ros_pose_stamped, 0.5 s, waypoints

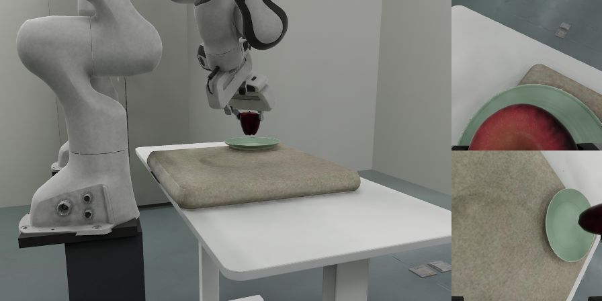R 350 -26 222, 35 37 -86, 61 61 51, 78. L 462 184 151, 38 29 -88, 61 -79 0, 66. Camera 18 -1091 302, 27 94 -19, 96 -27 -1
right_pose: {position: {x: 0.3503, y: -0.0257, z: 0.2221}, orientation: {x: 0.367, y: 0.892, z: 0.247, w: 0.092}}
right_gripper: {position: 0.0780}
left_pose: {position: {x: 0.4617, y: 0.1839, z: 0.1512}, orientation: {x: -0.916, y: -0.315, z: -0.234, w: 0.080}}
left_gripper: {position: 0.0662}

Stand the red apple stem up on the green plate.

right_pose: {position: {x: 0.3502, y: -0.0299, z: 0.2207}, orientation: {x: 0.362, y: 0.896, z: 0.240, w: 0.096}}
right_gripper: {position: 0.0778}
left_pose: {position: {x: 0.4632, y: 0.1774, z: 0.1210}, orientation: {x: -0.919, y: -0.309, z: -0.233, w: 0.075}}
left_gripper: {position: 0.0610}
